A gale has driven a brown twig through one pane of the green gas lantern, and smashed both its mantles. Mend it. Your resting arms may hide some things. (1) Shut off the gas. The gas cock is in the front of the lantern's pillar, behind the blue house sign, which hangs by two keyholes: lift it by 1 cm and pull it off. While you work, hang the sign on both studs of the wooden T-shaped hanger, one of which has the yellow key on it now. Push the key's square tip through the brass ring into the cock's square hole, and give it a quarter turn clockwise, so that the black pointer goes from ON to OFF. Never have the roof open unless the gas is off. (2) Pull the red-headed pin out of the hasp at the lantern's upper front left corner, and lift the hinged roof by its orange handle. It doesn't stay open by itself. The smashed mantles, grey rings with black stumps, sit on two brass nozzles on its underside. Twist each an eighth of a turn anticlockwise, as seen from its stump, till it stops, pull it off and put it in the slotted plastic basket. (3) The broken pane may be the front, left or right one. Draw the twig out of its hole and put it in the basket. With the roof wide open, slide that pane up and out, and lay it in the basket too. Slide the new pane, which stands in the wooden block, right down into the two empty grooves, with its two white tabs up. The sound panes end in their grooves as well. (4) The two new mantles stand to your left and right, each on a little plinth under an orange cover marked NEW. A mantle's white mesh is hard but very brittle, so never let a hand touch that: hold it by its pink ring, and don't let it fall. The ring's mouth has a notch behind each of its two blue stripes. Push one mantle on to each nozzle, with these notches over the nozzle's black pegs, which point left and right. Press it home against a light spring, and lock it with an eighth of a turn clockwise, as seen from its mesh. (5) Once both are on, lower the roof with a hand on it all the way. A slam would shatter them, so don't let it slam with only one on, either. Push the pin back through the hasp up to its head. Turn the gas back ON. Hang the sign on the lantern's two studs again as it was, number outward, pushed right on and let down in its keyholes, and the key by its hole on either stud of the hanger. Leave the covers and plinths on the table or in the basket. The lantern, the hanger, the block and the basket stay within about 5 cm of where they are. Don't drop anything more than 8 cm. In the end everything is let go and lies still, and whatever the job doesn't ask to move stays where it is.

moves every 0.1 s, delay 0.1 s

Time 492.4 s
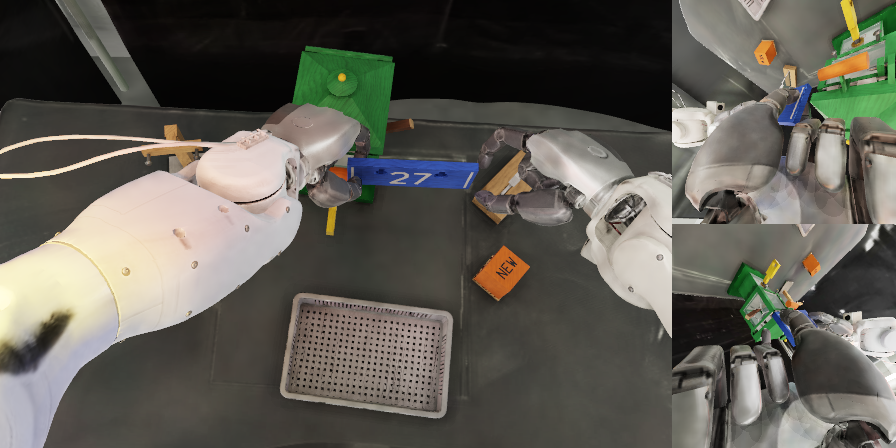C572 R550672318440579511486502401030e622620222 L509672321537593499506498600008e446580247

R505494499
R506490499
R506489499
R503494499
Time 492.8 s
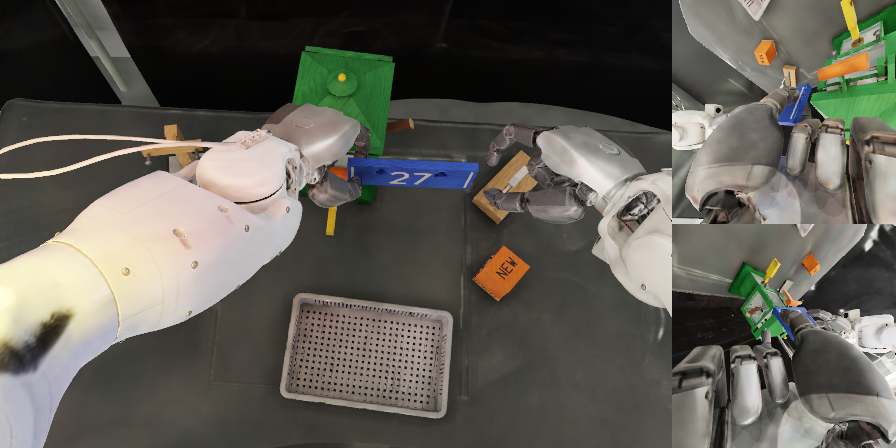C572 R553670317440579511486502401030e623620221 L509672321537593499506498600008e446580247

hold
hold
hold
L475508500498501502494e489501500
L421529494493504507494e462506498
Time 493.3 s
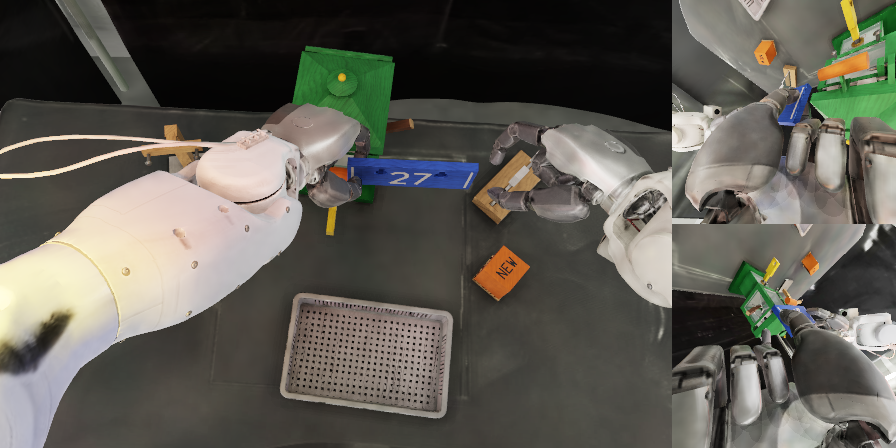C572 R553669317440579511486502401030e623620220 L507673321537593498507499600008e444581247

L383547479486505509494e444512494
L404542472486503506494e453512493
L459519484493501502494e479506496
L492503496
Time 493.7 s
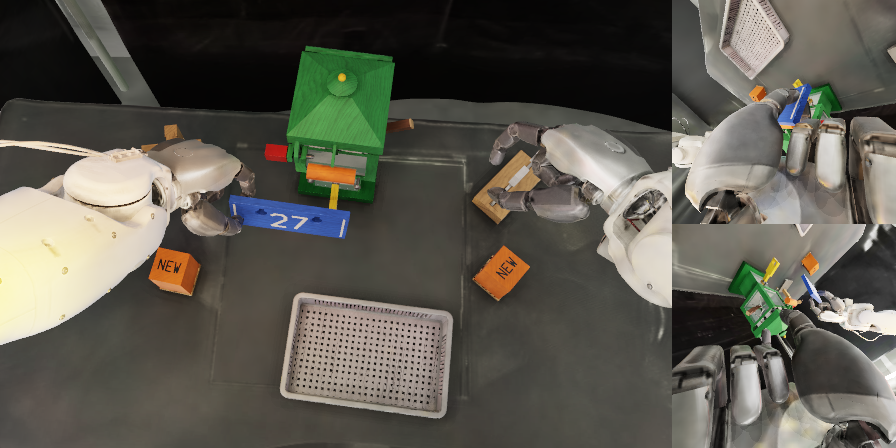C572 R553669317440579511486502401030e623620220 L471687313527595482512515598008e428584245

hold
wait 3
L482505511501493496494e490508501
L436517532504479487494e468527501
L393530538506469484494e453541498
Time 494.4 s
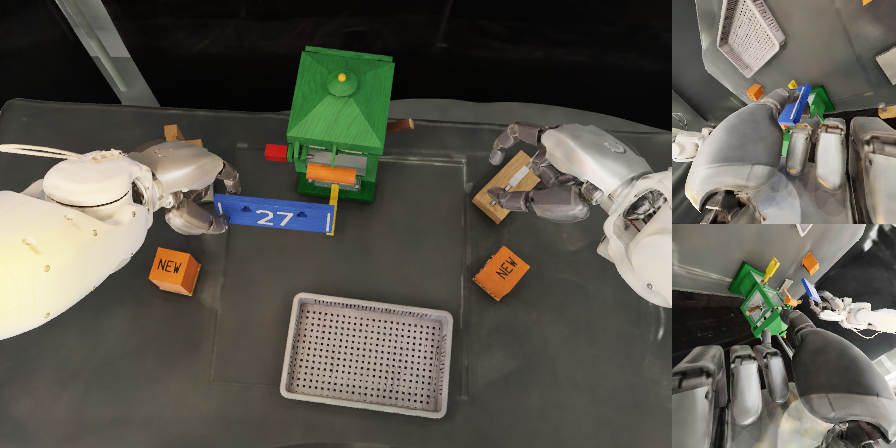C572 R553669317440579511486502401030e623620220 L463689316534593486504514599008e424587244

L401530522505474490494e461535494
L453515506502488497494e483515496
L491503501
hold
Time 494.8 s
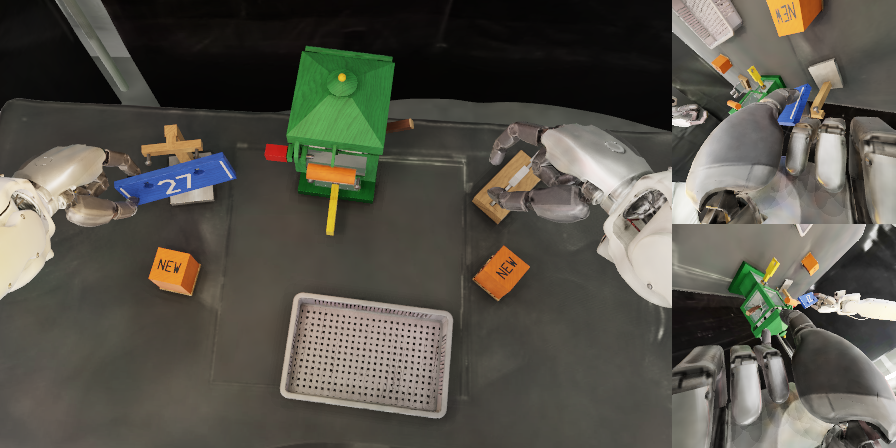C572 R553669317440579511486502401030e623620220 L434698324546589502478509597008e411598244

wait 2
L497506507502502502494e502508505
L490522518504507507494e505525514
L486537522505511511494e508539519
L490533516504509509494e507534514
